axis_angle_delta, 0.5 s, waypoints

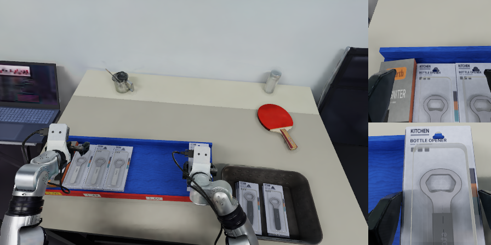R 371 -70 132, 77 3 -64, 3 -100 -1, 68. L 383 336 169, 81 8 -59, 5 -100 -6, 79. Camera 23 -37 774, 63 4 -78, 9 -100 3

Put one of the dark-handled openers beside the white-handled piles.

right position: 0.2 15.3 -1.2; rotation: -0.31 0.94 0.16 5.4; gripper: 6.3
left position: 0.0 0.1 0.1; rotation: 0.85 -0.30 0.44 0.3; gripper: 8.0
